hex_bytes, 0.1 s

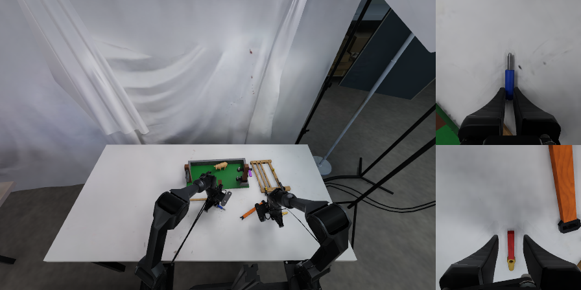R 277 939 357, 16 99 4, -20 -1 98, 33. L -13 954 418, 16 98 -8, -52 1 -86, 11. Camera 967, 0 75 66, 100 1 0

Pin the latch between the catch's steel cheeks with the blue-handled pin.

803805823800800800A99800800800800800800FFF
